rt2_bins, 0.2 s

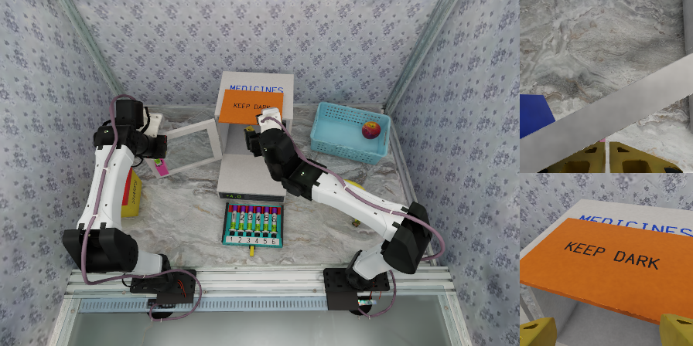R 357 -9 344, 93 25 -25, 26 -97 -1, 55. L 345 306 257, 49 -5 -87, -9 -100 0, 0. Camera -161 -1 978, 50 0 -86, -1 -100 0

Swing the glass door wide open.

0 128 128 128 128 128 128 101 128 128 128 128 128 128 255
